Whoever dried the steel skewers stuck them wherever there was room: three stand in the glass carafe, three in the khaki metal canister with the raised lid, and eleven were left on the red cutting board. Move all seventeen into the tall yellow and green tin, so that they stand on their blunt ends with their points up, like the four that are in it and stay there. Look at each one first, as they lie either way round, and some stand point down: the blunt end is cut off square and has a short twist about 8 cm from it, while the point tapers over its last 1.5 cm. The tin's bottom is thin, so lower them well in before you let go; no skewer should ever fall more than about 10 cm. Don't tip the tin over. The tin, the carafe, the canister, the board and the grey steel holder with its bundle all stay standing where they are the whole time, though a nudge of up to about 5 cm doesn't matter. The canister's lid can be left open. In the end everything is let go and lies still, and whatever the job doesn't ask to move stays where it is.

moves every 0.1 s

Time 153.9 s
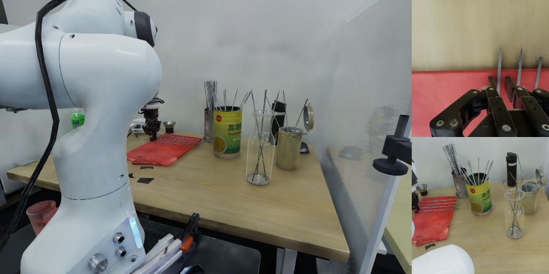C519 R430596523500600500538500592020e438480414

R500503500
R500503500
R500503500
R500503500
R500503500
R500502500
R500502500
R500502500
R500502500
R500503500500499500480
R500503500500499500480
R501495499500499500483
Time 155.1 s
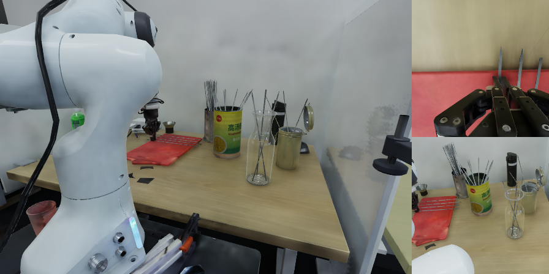C519 R430596523500600500538500593006e438480414

R502488499500499500492
R502472498
R501456497
R500457496
R499463493
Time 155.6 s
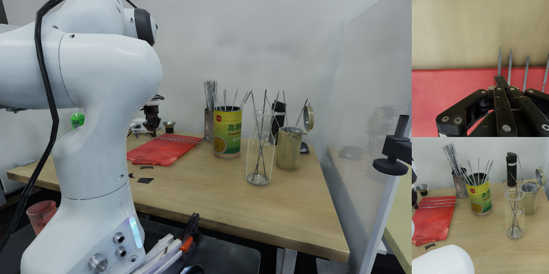C519 R430590526500600503538497593003e438479413

R500474489496500500498
R500483487496500500498
R501486487496500500498
R500486487496500500498
R500487489497500500498
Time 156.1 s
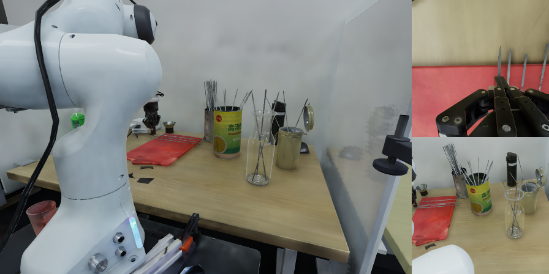C519 R430587525500600501538499593003e439477413

R500489491
R500494493
R500498495
R500501497
R500502499
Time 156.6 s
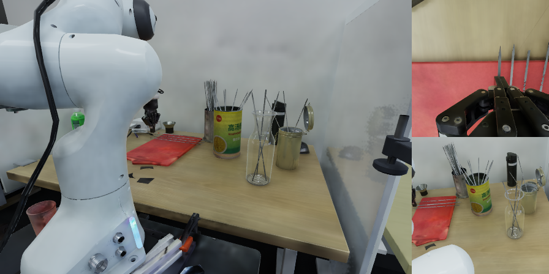C519 R430584522500600499538501593003e439474412

R500502501
R500501502
R500500503
R500500503
R500500503
R500500503
R500500503
R500500503
R500500502
hold
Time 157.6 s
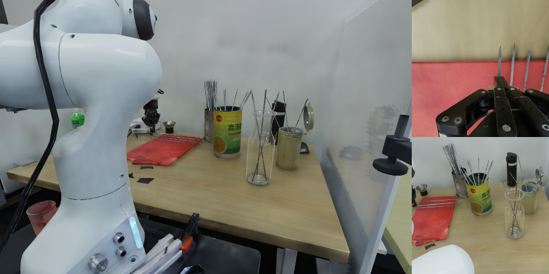C519 R430585522500600500538501593003e439474412

hold
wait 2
R508479498505504502498
R517457494510508505498
R525437487513513508498
R529424478513516511498
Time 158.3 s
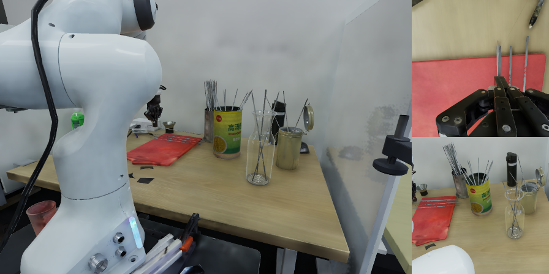C519 R434574526497599511543491590003e441465407

R530420472513517512498
R528421468513517513498
R525424467513517513498
R523427468514517513498
R522428470514516513498
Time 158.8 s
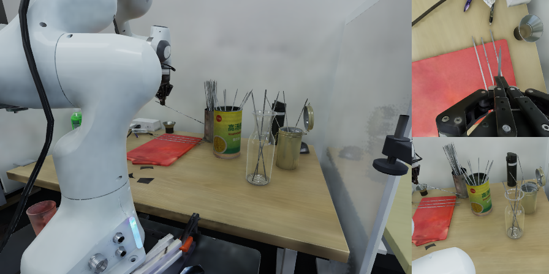C519 R447544521489594532560481577003e448442390

R522429472514516513498
R524428473515516513498
R525428475515516513498
R528429476516516513498
R530430477516516513498
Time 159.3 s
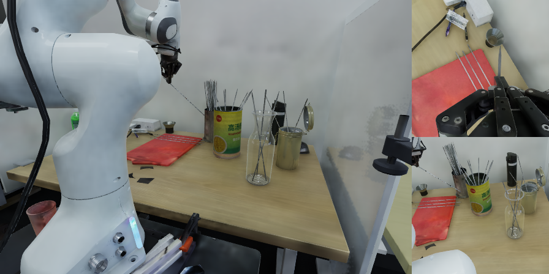C519 R457517515485583554577476559003e452430370

R534433478517516513498
R537435479517516513498
R541439481518517513498
R544442482518517513498
R548447483517517513498
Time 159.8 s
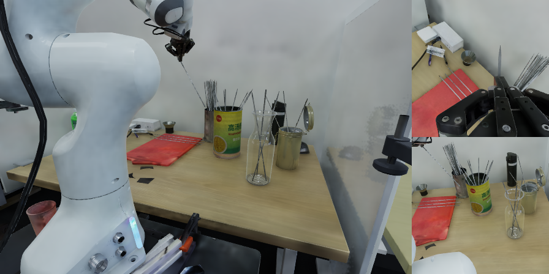C519 R473492510487565575591477536003e453425354

R552450484517516512498
R551458486515514511498
R547465489513512510498
R544471491511511509498
R531479495508508507498
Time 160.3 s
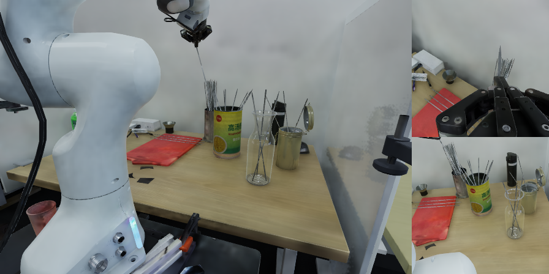C519 R490479505494551586597483517003e454423347

R532481497509507507498
R535480499510508507497
R543478499511509507498
R536479502509507506498
R538480503510507506497
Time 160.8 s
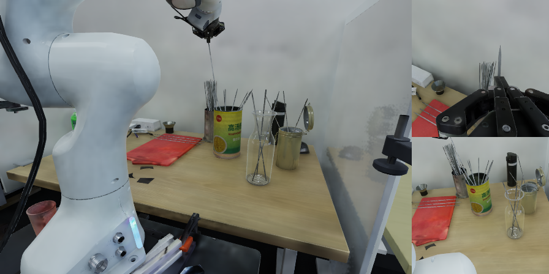C519 R504475501500541591599488505003e455423345

R539481504511507507498
R545482504512508508498
R537484507510506506497
R537495507510506506498
R536506507510506506498
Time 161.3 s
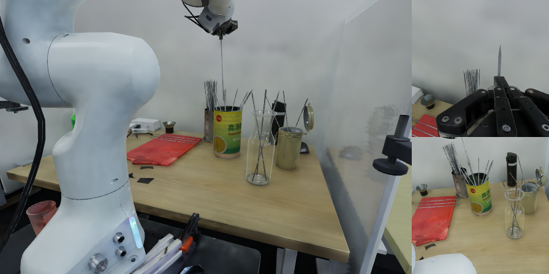C519 R518473498507532595600495494003e457423346

R537514506510506506498
R530523505508504504498
R521530504506502502497
R512536502504500501498
R506528502504499501497
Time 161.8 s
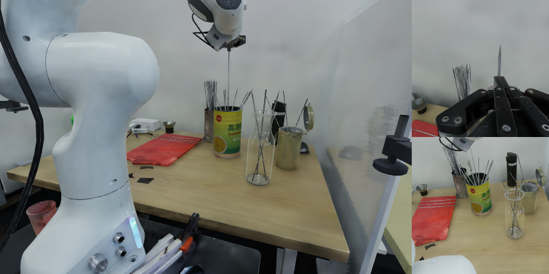C519 R525485496511527596599499489003e459424350

R504529501504499501498
R503530499504500501497
R503536497504500501498
R504528499504500501498
R505529499504500501498
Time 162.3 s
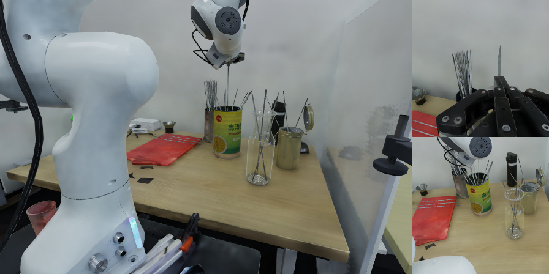C519 R525500493510528596599499490003e460425354

R506530499504500501498
R505534498504500501497
R506528499504501501498
R506525500504501501497
R507519501504501500498
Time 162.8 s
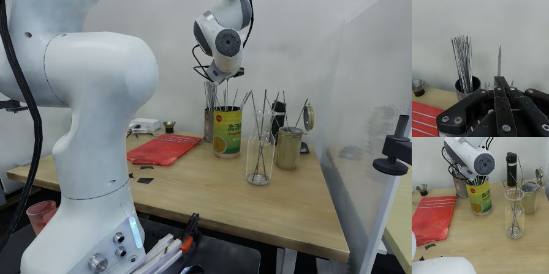C519 R524513490509528596600499490003e461426358

R507516502504501500498
R507512502504501500498
R507509503504501501498
R508506504504501501498
R508504504504501501497
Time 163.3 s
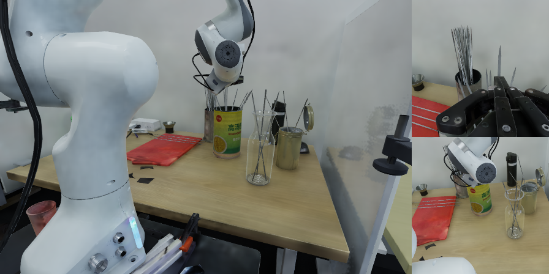C519 R524520489509528596600500491003e462427360

R508503504504502500498
R508503504504502500497
R508503504504502500497
R508501505504501500498
R508498505504501501498
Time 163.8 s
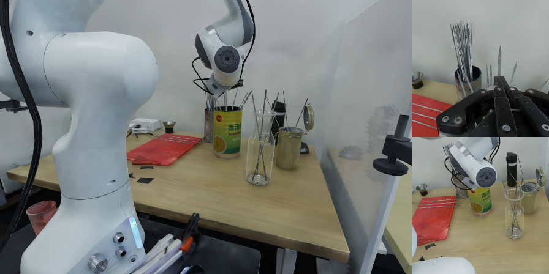C519 R524524489509528596600499491003e463427362

R509496505504501501498
R508494505504501501497
R508494505504501501497
R508494505504501501498
R507495505504502500498
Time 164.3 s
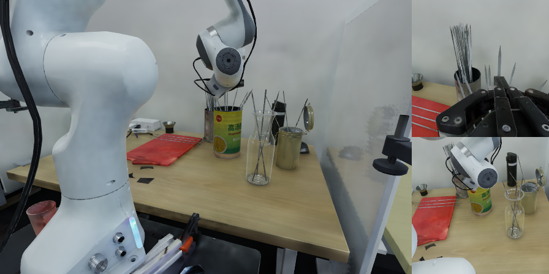C519 R525523489509526596600500491003e463428362

R506497504
R503498504
R502499503
R501499503
R501499503
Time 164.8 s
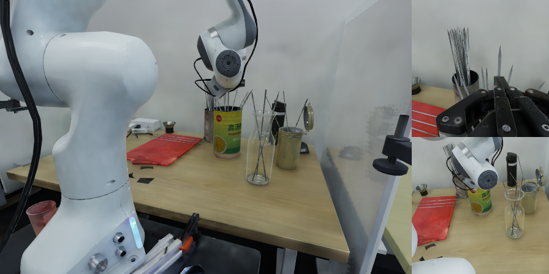C519 R526522489510524597599500489003e463428363

R501499502
hold
hold
hold
hold
hold
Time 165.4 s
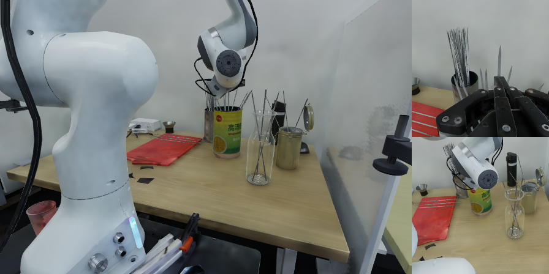C519 R526522490511524597599500489003e463428363

R499501499499500501518
R499500499499500501517
R498496486498499500515
R496492474497498499507
R489487461493494496500
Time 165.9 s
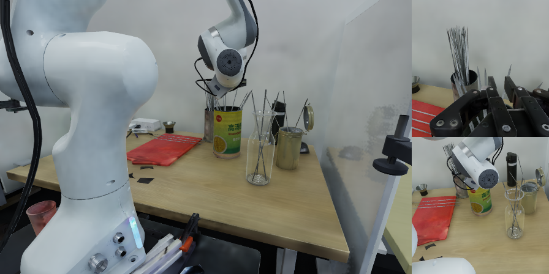C519 R526522488510526596599498490020e463428361

R482482451489490494500
R480480453489490495500
R468481464489489495500
R456486474489489495500
R450493483488489495500
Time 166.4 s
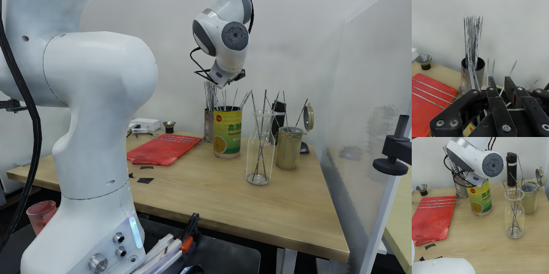C519 R521517478502537593599489502020e460424349

R444498493487489495500
R444502499487489494500
R445504503487489494500
R458504501490492495500
R461507503490492495500
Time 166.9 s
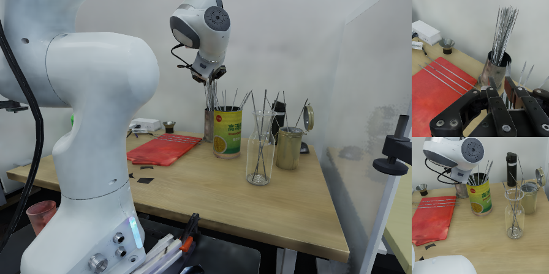C519 R501518481492551586597483520020e457423346

R462508505490492495500
R459511508488491494500
R466510508490493495500
R467514511489493494500
R468517515489493493500
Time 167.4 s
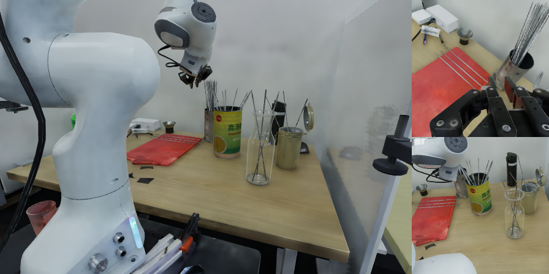C519 R486522484486561578592480533020e455424348

R466520519488492492500
R473517517491494494500
R473519519490494493500
R474521521489493492500
R474521521488492492500
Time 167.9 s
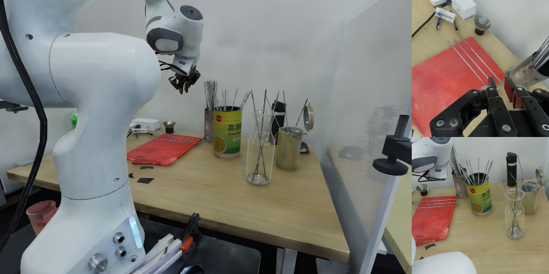C519 R475529490483572567586478547020e453425356

R471525524488491492500
R471528526487491492500
R471529526488491492500
R471531527487490492500
R471532528487490493500
